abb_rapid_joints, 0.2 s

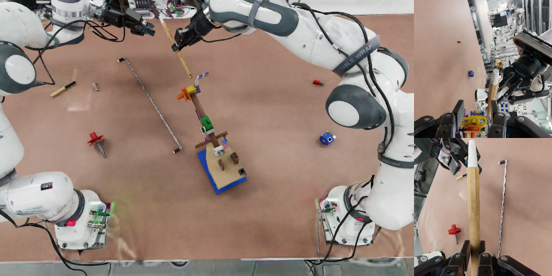R joints 35 41 9 -68 43 126 -13, 543 126 301, -15 71 -69, 48 -56 -68, 13. L joints 12 44 -22 -78 -60 90 41, 628 229 303, -32 -93 -18, -22 -12 97, 37. Camera -85 18 1042, 34 0 -94, -1 -100 -1
T_ROB_R: MoveAbsJ [35.0,40.6,8.6,-68.4,43.5,126.4,-13.4], vmax, fine, tool0;
T_ROB_R: g_MoveTo 13.4;
T_ROB_L: MoveAbsJ [12.1,44.3,-22.0,-78.1,-60.0,89.5,41.2], vmax, fine, tool0;
T_ROB_L: g_MoveTo 36.6;

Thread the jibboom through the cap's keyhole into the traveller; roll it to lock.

T_ROB_R: MoveAbsJ [35.7,44.3,9.1,-66.2,44.2,129.3,-13.5], vmax, fine, tool0;
T_ROB_R: g_MoveTo 0.4;
T_ROB_L: MoveAbsJ [12.1,44.3,-22.0,-78.1,-60.0,89.6,41.2], vmax, fine, tool0;
T_ROB_L: g_MoveTo 36.0;
